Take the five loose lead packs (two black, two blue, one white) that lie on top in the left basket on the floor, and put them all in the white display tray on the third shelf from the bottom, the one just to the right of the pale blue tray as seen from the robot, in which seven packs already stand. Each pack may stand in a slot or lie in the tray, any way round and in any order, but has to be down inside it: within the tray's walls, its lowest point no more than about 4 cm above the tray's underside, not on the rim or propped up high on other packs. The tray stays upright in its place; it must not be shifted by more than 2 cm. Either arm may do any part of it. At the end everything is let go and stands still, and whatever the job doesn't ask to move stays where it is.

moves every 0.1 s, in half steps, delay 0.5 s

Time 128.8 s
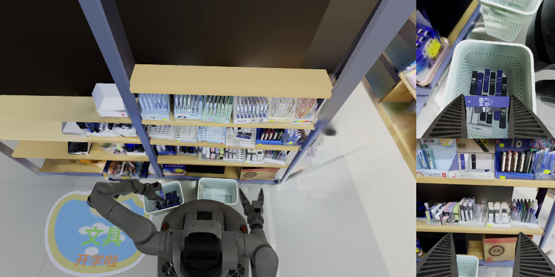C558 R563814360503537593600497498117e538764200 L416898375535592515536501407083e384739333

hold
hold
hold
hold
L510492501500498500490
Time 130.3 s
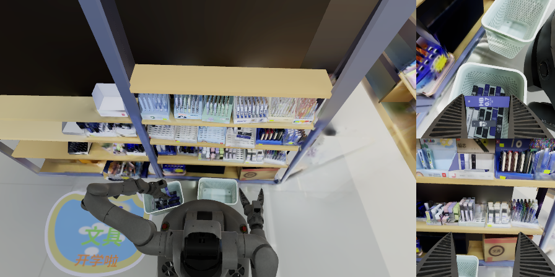C558 R563814360503537593600497498117e538764200 L430886378537590522545503411083e380731328

L592416527509484489490
L591418523509484489490
L591420523510484491490
L593420521510486491490e532476538
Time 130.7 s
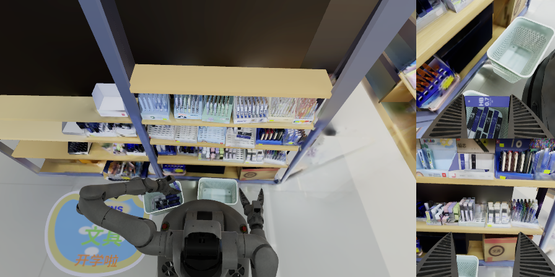C558 R563814360503537593600497498117e538764200 L446872383539586532555506417083e377726323

L595420519509486489490
L597416525511486489490
L597418523511484489490
L597422519509484489490
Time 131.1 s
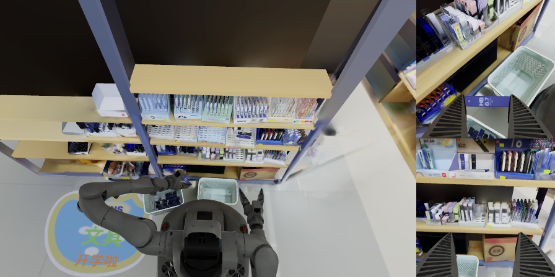C558 R563814360503537593600497498117e538764200 L465853389540580544567508426083e378722325

L597422517509486489490
L597422517509486489490
L597424517509484489490
L597424515507484490490
